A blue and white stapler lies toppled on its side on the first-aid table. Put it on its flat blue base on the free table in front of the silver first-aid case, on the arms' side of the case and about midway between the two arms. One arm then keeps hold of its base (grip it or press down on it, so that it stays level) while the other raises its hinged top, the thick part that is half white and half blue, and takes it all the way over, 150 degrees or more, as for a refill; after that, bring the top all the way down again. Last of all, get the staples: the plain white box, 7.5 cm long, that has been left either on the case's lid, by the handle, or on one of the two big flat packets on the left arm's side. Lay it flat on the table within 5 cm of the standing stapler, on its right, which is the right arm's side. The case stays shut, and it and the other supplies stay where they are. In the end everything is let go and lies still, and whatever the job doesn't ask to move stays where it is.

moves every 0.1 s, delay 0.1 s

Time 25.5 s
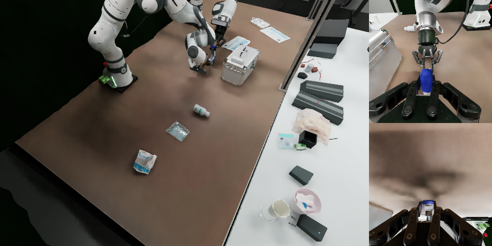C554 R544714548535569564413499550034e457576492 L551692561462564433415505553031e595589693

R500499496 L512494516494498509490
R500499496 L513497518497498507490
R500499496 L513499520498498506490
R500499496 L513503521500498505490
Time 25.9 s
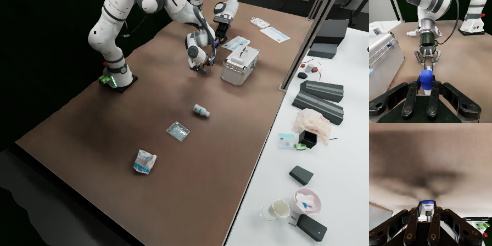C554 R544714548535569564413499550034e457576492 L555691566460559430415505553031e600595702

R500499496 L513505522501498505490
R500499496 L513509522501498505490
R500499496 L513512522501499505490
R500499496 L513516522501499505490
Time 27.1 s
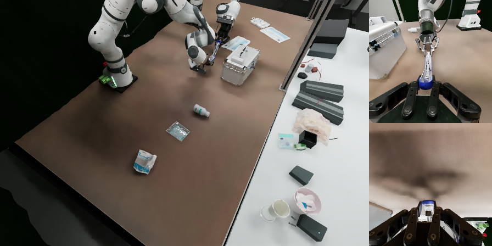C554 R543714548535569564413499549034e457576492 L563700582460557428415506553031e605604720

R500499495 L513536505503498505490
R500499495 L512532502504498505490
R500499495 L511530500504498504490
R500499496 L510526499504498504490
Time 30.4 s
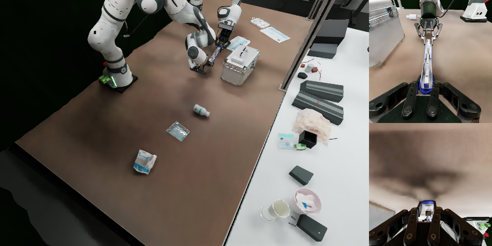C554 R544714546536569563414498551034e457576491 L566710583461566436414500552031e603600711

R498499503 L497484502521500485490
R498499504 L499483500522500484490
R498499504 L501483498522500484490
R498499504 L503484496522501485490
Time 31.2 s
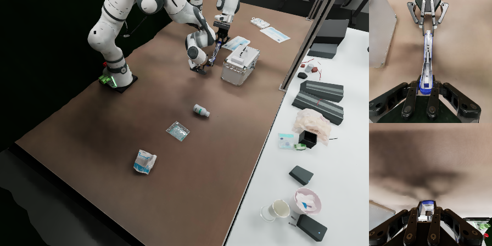C554 R544714546536569563414499550034e457576491 L565701581483594470414501551031e569564686

R498499504 L500488491517502489490
R497500504 L500491490515502490490
R497500504 L498494487513502492490
R497500504 L496497485511503493490
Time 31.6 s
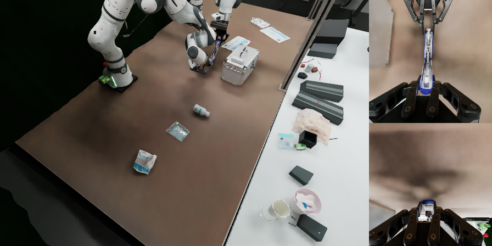C554 R544714546536569563413500550034e457576491 L563694578496599488414502550031e556559680

R497501504 L492499481508503496490
R498501504 L489501478506503497490
R498501504 L486506475504504499490
R498501504 L484510473503504500490
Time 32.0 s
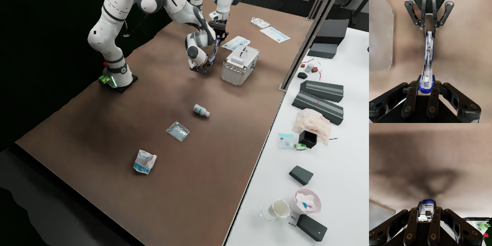C554 R544713546536569563414500550034e456576491 L561689574501600494413503549031e552559678

R498501504 L483516470502504502490
R498502504 L482521469502505502490
R499502504 L481526468502505503490
R499502504 L481530467502505503490
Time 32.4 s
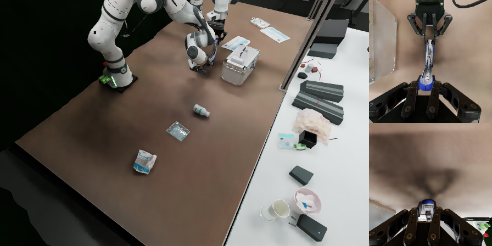C554 R544713546536569563414500550034e456576491 L557686568502600495413505549031e551560675

R499502504 L481535468502505503490
R499502504 L482540469502505503490
R499502504 L483544471502505503490
R499501504 L484547473503505503490
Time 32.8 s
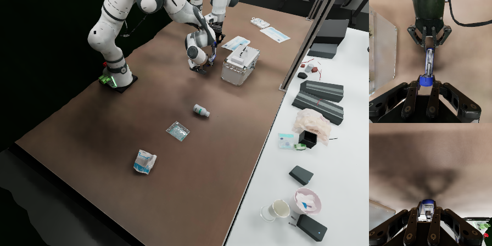C554 R544713546536569563414499550034e456576491 L552688560502600494413505549032e551565669

R499500504 L485549475503505503490
R499499504 L486551476503505503490
R500498504 L488552479503505502490
R500497504 L489554481503505502490
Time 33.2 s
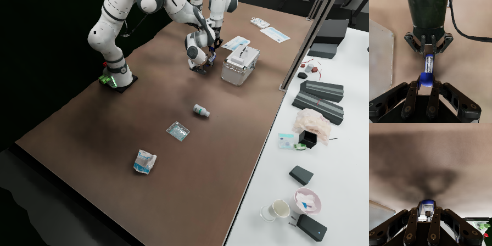C554 R544714546536569563414499550034e456576491 L549693555501600494413504549032e552570663

R500497505 L491552484502505502490
R501497505 L492551486502504502490
R501496505 L494546488501504502490
R502496505 L495542489501504502490
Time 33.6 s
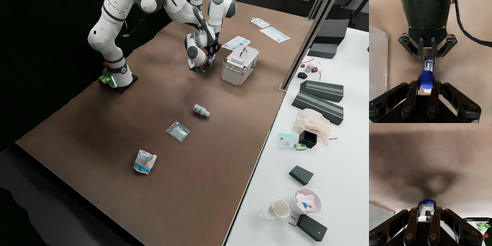C554 R543714545536569563414499550034e456576491 L547700552501600496413503549031e552575659

R502496505501500500528 L496537490500505502490
R502496505501500500528 L497535491500505501490
R502496505501500500528 L497534492500505501490
R503495503501500500519 L497534494500506501490
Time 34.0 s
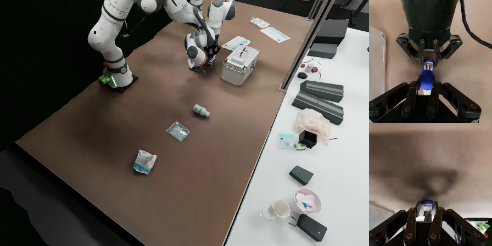C554 R542714546535569563413499550052e456575491 L547702551501600496412503548031e552577657

R502490496501501500510 L495535495501506501490
R501485489 L494537497501506502490
R495476479 L494538497501506502490
R489467470 L493539498501507502490
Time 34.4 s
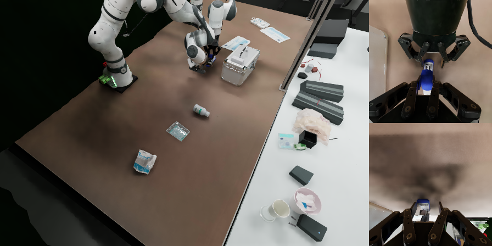C554 R542713547535569563413499549062e455574491 L548703549501600495412503547031e552578657

R486463464 L493538500501507502490
R485462461 L491538502502507502490
R488470468 L491537504502507502490
R491479476 L491537504502507502490
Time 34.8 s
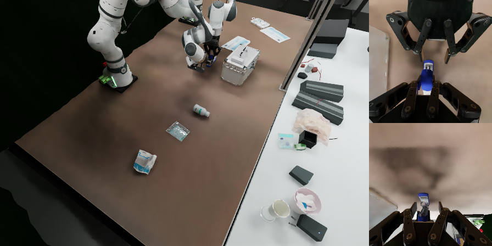C554 R539705541535569563413499549062e450568490 L549703548501600494412504547031e553579656

R495487483 L491537504502507502490
R498493488 L491537504502507502490
R501495489 L491535505503507502490
R503496489 L492530507503506502490
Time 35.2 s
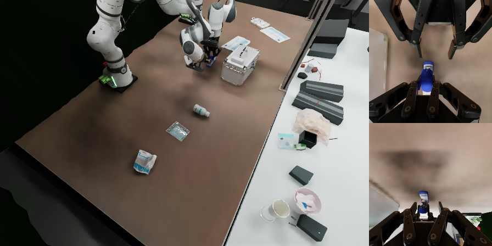C554 R536702538535569563413499549062e446564489 L548707548501600494413504550031e553581655

R504495489 L495522507503504502490
R504495489 L497511505
R503496491 L498504505
R501498495 L498502505
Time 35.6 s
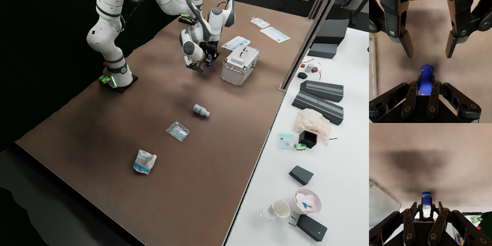C554 R537701536536569563413498550062e446564488 L547712548500600495415502552031e553584653

L498501505
L498501505
R499501502 L498501505
L498501505
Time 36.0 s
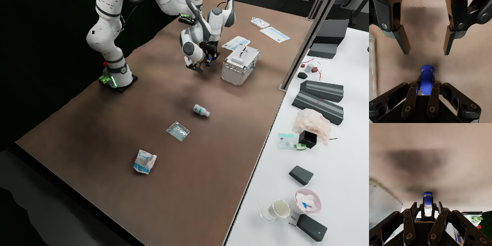C554 R537701536536568564414498550062e445564488 L547712548500600495415502553031e553584653

L498501505
L499501505
L499501505
L499501505
L499501505
L499501504
L499500504
L499500503501499500531
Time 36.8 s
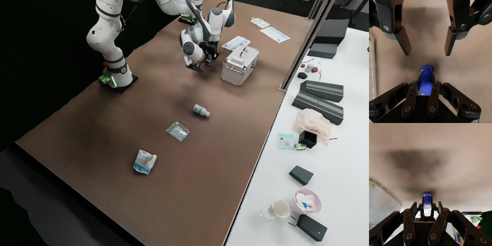C554 R537701536536568564413498550062e445564488 L547712548500600495415502553031e553584653

L500500501500500500531
L500500500500500500531
L501497498499500500524
L502491495498500499514
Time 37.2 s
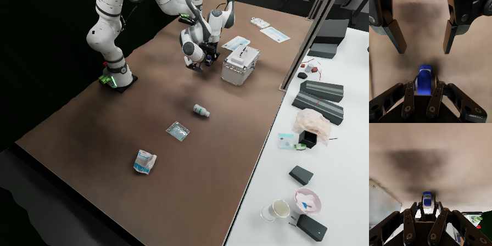C554 R537701536536569564414498550062e445564488 L546715550499600497416501553052e554585653

L503486493498500499505
R502496499 L503476493
R502492498498500500500 L503465493
R507475494494500503500 L503449493
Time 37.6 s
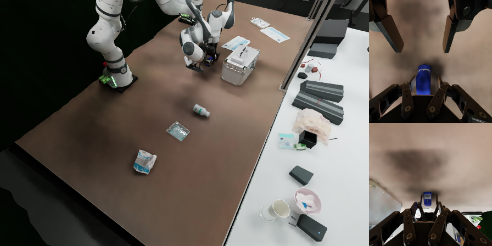C554 R537701536536569563414499550062e445563488 L546715550499600497416500554062e554585653

R511459489491501506500 L503434495
R519443483487502509500 L509426505499497500500
R520445484487503508500 L509439507499497500500
R525440480485503509500 L514442516499497500500
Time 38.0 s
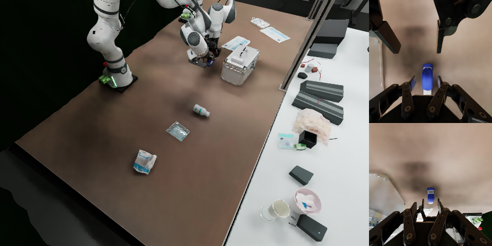C554 R540691532530576557413497550062e440559490 L547704548500600496415502553062e553580655

R520455482488503507500 L509459517
R528455477486503510525 L520461533500495501500
R524468479489502509525 L516469529500496501500
R536458470484503513521 L528464542500494501500
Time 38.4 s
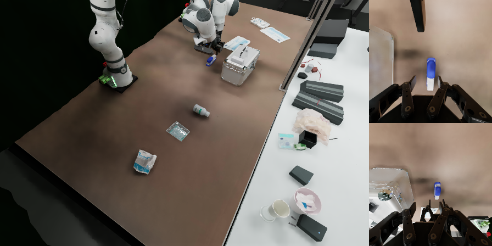C554 R547674526526586544415499552071e432554494 L552695552500600497414502551062e553574661

R551461460480503515512 L542457558500491500500
R566463452476504517500 L556450575500488500500
R558479463482503513500 L544455563499490499500
R565497462483503513500 L549453570499489498500
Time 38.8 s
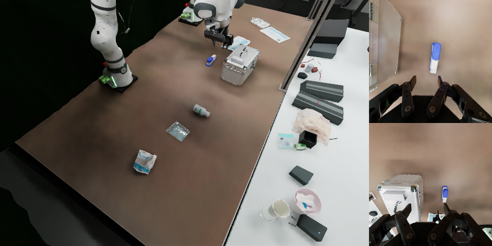C554 R558659514515596524416499555087e435556494 L565688565499600499410500544062e555565671

R565510463483503513500 L550453575499488498500
R557515470486502511500 L534462559498491498500
R555517474488501509500 L542459566498490498500
R551518476489501507500 L547457571499489498500
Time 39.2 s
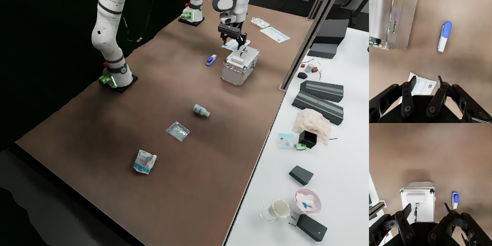C554 R571656504505599509418499558087e449567496 L581679583499600500406499534062e552555684

R541516481491500506500 L552456575499488498500
R532515487494500504500 L556455577500488497500
R522513493497500503500 L545460566500490497500
R514510496 L533466554500491497500
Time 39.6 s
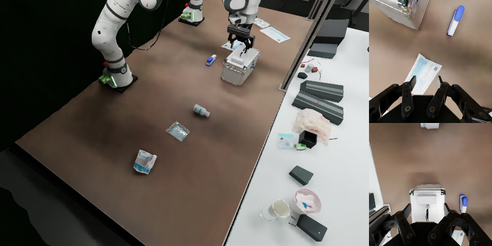C554 R581659499501600501419500559087e460580496 L598671603499600500403499523062e547549695

R509508496 L516474536499494498500
R506507496 L506481523499496498500
R505507496 L499485514
R505506497 L497488509
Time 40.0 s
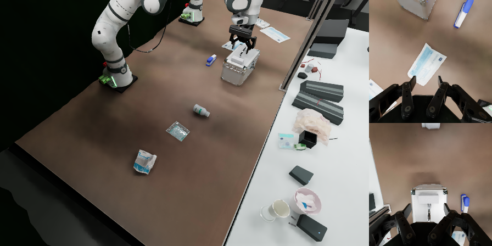C554 R582660499499600500419499559087e462585497 L605666613501600500402500518062e543546700

R506503498 L497488507
R505499498 L498488506
R503497499 L498488506
R501496500 L498488506
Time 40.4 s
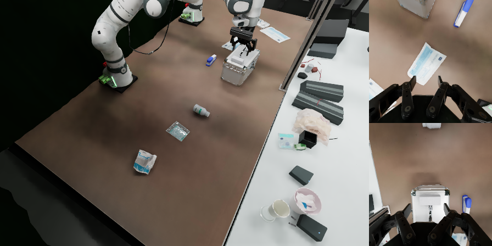C554 R583662498499600499419499559087e464588496 L605666613501600501402501518062e542546701

R499497501 L499489506
R498499502 L499492505
R498500502 L499496503
R498500502
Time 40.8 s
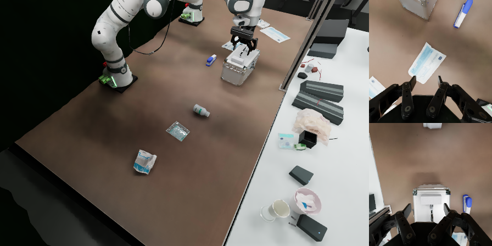C554 R584661498499600499419500559087e464588496 L604662615502600500401502517062e539545702

R498500502 L499502499
R498500501 L500503498
R498500500 L500502497
R498500499 L501502497
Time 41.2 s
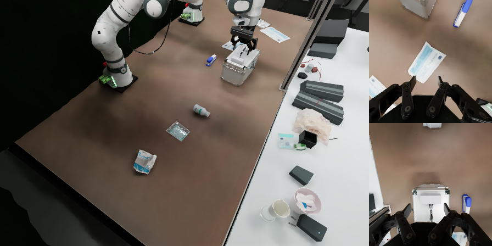C554 R584661499499600500419500559087e464588496 L604662615502600500401502517062e538545703

R498500499 L501501497
R498500500 L501501497
R498500500 L501501497
R498500500 L501501497
R498500500 L501501497
R498500500 L502500497
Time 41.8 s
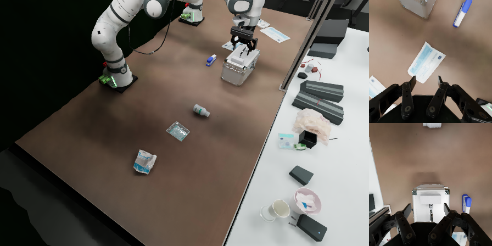C554 R584661498499600500419499559087e464588496 L604663615502600500401502517062e538545703

L502500497
L502499497
L502499498
hold
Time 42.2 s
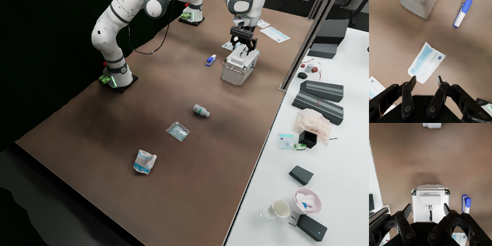C554 R583661498499600500419499559087e464588496 L604663615502600500401502517062e539545703

hold
hold
hold
hold
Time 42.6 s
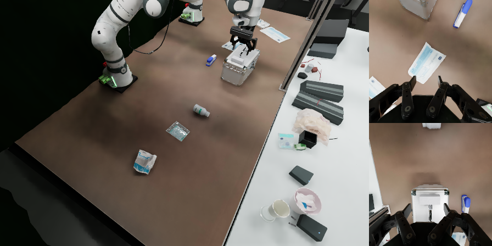C554 R583661498498600500419499559087e464588496 L604663615502600500401502517062e539545702

R501501501
R501501502
R501508504
R500514505
R500524505
R499530504500501499500
R499532502
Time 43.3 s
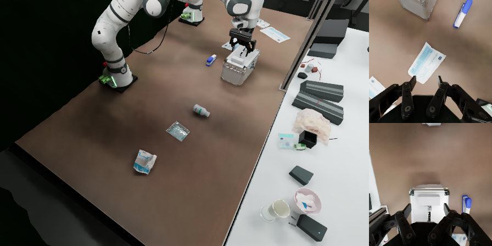C554 R583665500499600500419499558087e464587497 L604663615502600500401502517062e539545702

R500532501
R500524500
R501517500
R503509500
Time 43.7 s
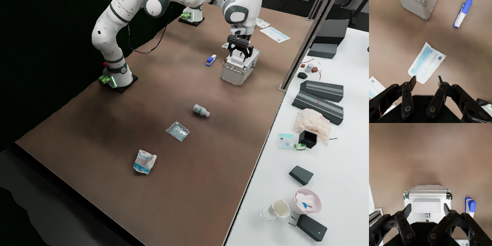C554 R582675500499600500419499558087e464587497 L604663615502600500401502517062e539545702

R504504500
R504502501
R504502501
R504502501
R504502500
R503502500
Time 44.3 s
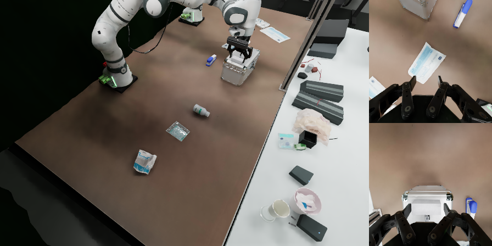C554 R582675500499600500419499558087e464587497 L604663615502600500401502517062e539545702

R503502500
R503502500
R502502500
R502502500
R502501500
hold
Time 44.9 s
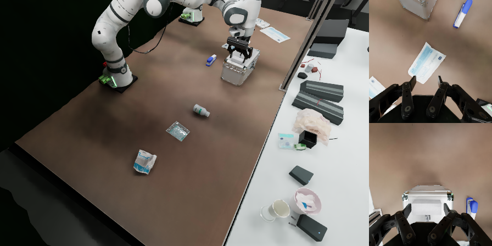C554 R582676500499600500419500558087e464588497 L604663615502600500401502517062e539545702

hold
R502499500
R502499500
R502499500500500500460
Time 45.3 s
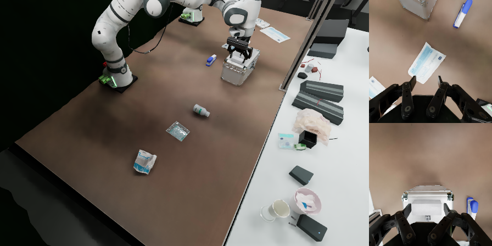C554 R582676500499600500419500559087e464588497 L604663615502600500401502517062e539545702

R502499500500500500460
R501499500500500500460
R500500500500500501460
R499501500500500501460
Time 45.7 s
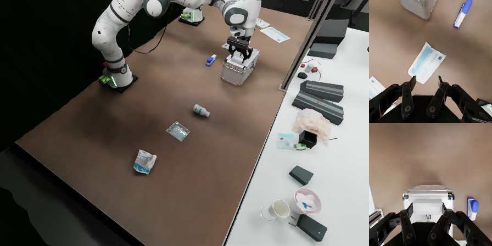C554 R583676500500600500419500559075e464588497 L604663615502600500401502517062e539545702

R499500500500500501460
R498500500
R498500500
R498500500
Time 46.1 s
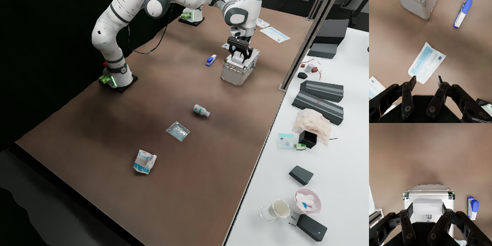C554 R583676500500600500419500559075e464589497 L604663615502600500401502517062e539545702

R498500500
R498500500
R498500500
hold
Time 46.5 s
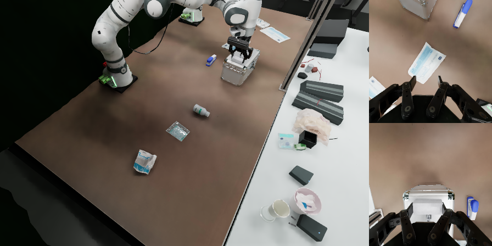C554 R583676500499600500419500559075e464589497 L604663615502600500401502517062e539545702

hold
R499497500
R499494500
R498481500
R499469501
R484445510
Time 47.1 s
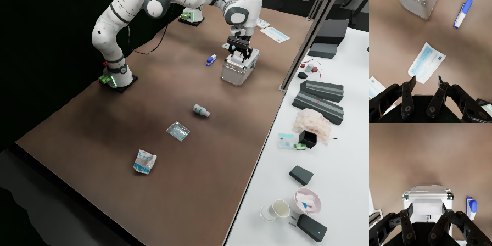C554 R583674500498600500419499559075e464588497 L604663615502600500401502517062e539545702

R468426520
R434410540
R435428535
R407425545499499501490
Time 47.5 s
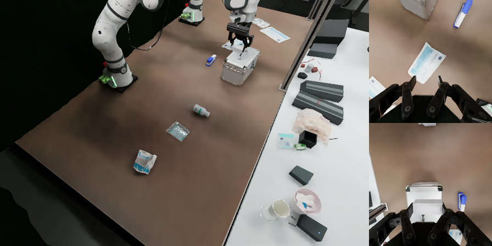C554 R578656507500600501419499559075e457579499 L604663615502600500401502517062e539545702

R381433554498498501490
R357436567498497501490
R348451572498495500490
R347467570498495499490
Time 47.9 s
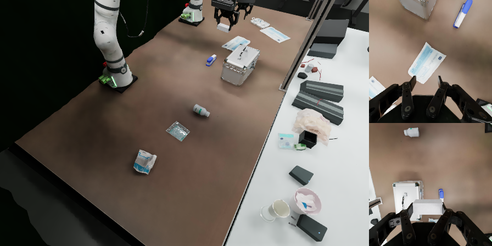C554 R552634527498600502418498558075e436558502 L604663615502600500401502517062e539545702

R382513547497495498490
R418554525497495498490
R469604500498495497490
R505638486498496497490
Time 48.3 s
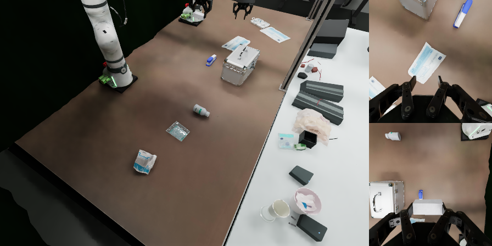C554 R519633545497600501416497554075e413547500 L604663615502600500401502517062e539545702

R531659476498496497490
R546666472498494497490
R549651474499493498490
R548633477499493498490
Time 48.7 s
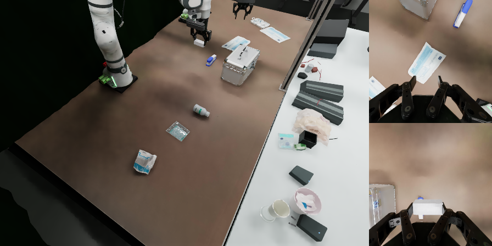C554 R526677539497600500416498554075e427553504 L604663615502600500401502517062e539545702

R537597487500493497490
R529567496500494497490
R519540503500494496490
R513523506501494496490
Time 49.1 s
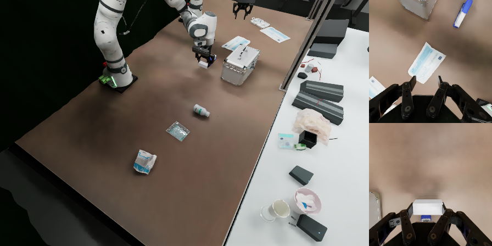C554 R534711532496600499416497554075e448568508 L604663615502600500401502517062e539545702

R509510506501494496490
R506503505501494497490
R504499505500494497490
R503499505500495497490
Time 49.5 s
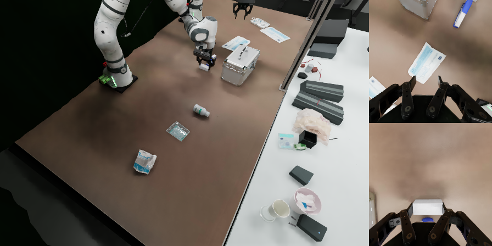C554 R536715533497600499415498553075e451572509 L604663615502600500401502517062e539545702

R502499504500495497490
R502499504500495497490
R502499504500495497490
R501499504501495498490
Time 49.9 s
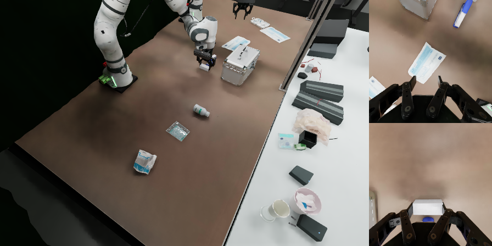C554 R537715533498600499415499552075e451572509 L604663615502600500401502517062e539545702

R499500504501497499490
R498500502
R497500501
R497500499
